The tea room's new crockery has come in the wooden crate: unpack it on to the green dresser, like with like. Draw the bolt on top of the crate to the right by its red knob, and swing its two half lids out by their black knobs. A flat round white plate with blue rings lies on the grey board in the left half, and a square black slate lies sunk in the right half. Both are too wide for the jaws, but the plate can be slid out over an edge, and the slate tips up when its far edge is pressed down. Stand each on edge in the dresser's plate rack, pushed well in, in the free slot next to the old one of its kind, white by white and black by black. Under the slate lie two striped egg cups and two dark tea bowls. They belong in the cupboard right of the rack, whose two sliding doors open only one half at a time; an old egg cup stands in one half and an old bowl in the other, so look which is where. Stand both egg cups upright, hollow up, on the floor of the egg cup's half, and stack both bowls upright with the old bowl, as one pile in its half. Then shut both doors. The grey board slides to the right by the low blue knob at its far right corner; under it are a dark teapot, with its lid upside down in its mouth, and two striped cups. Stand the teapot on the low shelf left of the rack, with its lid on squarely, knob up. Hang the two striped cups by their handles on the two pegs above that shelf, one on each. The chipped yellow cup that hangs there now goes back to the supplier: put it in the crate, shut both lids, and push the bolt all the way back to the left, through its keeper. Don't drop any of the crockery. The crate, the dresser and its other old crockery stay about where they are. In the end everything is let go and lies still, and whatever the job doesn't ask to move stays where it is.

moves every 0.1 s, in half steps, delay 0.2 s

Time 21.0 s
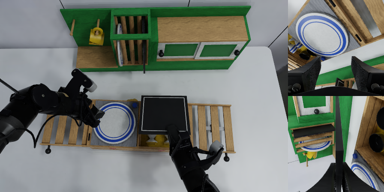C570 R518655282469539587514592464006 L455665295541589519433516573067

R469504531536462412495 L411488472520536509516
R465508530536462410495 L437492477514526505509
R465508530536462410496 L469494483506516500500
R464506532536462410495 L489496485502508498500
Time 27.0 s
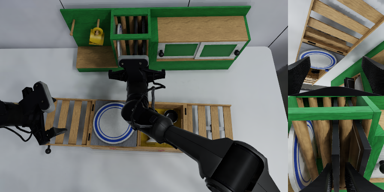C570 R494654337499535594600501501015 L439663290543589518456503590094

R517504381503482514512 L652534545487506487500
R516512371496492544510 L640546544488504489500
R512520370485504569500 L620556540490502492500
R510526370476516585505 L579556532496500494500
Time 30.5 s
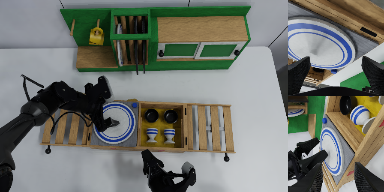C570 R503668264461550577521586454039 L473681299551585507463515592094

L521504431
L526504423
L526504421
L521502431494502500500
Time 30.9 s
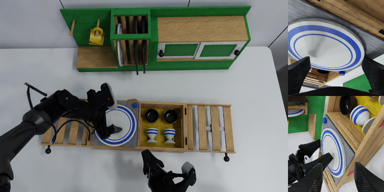C570 R503668264461550577521586454039 L476681292551586508462514591094

L515500441
L506500460
L501500474
L499500484
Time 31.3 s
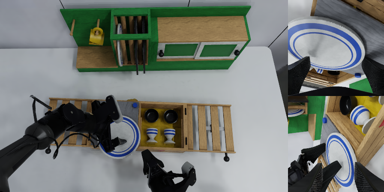C570 R503668264461550577521586454039 L479681284551586507464515592094

L499500486
L499500486
L499500486
L499500488
L498500492
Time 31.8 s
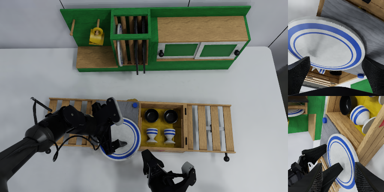C570 R503668264461550577521586454039 L479681283551586506464515592094

L498500494
hold
hold
hold
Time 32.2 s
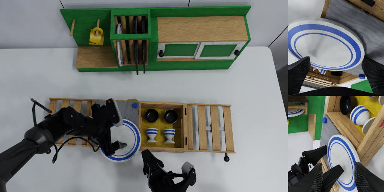C570 R503668264461550577521586454039 L479681282551586506463516592094

hold
R490510496 L498490504
R482518491502502502500 L496478508
R459540480506506504500 L475462519500492504500
R437552471508508508500 L452446532504484506500
R427558475510508508500 L406444546505460514490
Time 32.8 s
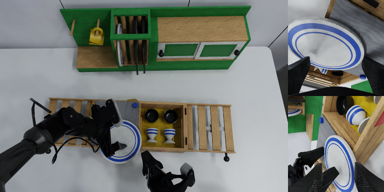C570 R501672262463550578522586455039 L479679281551586504462518591094

R427556485508508508500 L367446554507442518490
R443536513506506508500 L341450557507430522487
R456516536504504506500 L329454554507424524491
R468500545504502506500 L350462545505434522491
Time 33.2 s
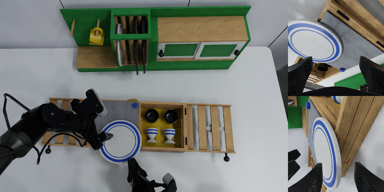C570 R490683259465546581519589458039 L461670288541589518438513577081

R474496545 L372468538505444520495
R481496527500498502480 L404472532505460516495
R487498513500498502480 L427472531505470512500
R490486508500498500484 L455476526506482508500
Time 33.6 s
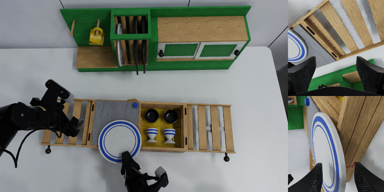C570 R487684266465544583516590459030 L441666292523593529415505552072

R490472506500498500493 L473482521506490504500
R488452509500498500491 L485484517508496502500
R487438511498498502492 L489486518508498502500
R489426516496498502493 L489486518508500502500
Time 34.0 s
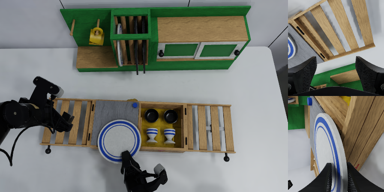C570 R486681266465543583517590460014 L436665293519594529411503546070

R491426520 L489486516508500502500
R495412530500496490493 L491488516506500502500
R496398540507492482495 L493492512506500502500
R508414554522480457496 L496496508
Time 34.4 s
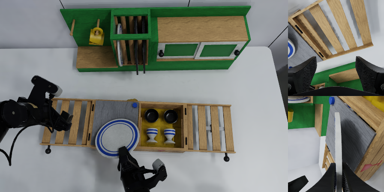C570 R485669269465544582519590460006 L436664294518593530411503545070

R517436567537470438495 L498498504
R525460571544464422495
R527470571546462416495
R529472569546462414495
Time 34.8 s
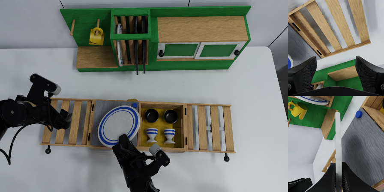C570 R487660279467543584550584477006 L435664295518593532411501545070

R531472569546462414495
R531470569546464412496
R531470569546466412495
R523470575542472416495
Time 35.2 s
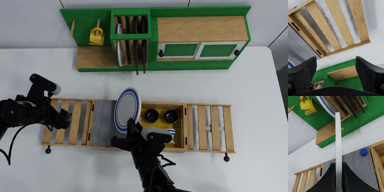C570 R493658291470539587586551507006 L435663295518593532411501545070

R516472581540480420496
R496478582527498445495
R478484579517512469495
R477484567511518488495
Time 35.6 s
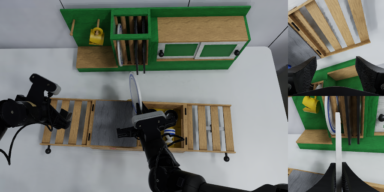C570 R496656303475535590597505525006 L435663295518593532411501545070

R483484555506520498495
R492482536504514502495
R499480522504510502495
R503480514504506502495
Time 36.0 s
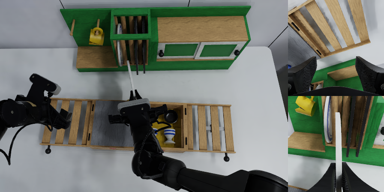C570 R491657310485534593599499517006 L435663295518593532411501545070

R502478510506504504495
R502478510506502504495
R502478510506502504495
R500480508506502502495
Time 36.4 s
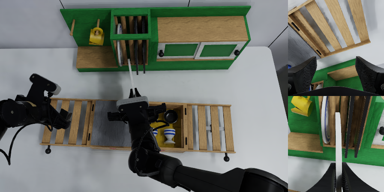C570 R492657311486534593599498515006 L435663295518593532411501545070

R498482506
R498488504
R498494502
hold
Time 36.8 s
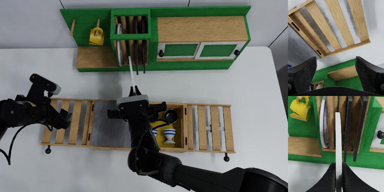C570 R492655312487532594599499514006 L435663295518593532411501545070

hold
hold
R496498510500504502495
R491496522500508502495
R484496533498514502495
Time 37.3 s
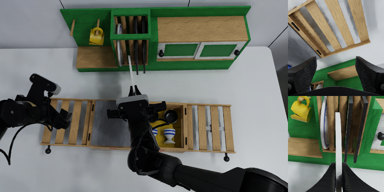C570 R491655313487531594599500514006 L435663295518593532411501545070

R484502537498518498495
R486506541496518498495
R490508544496518498495
R494510554496512498495
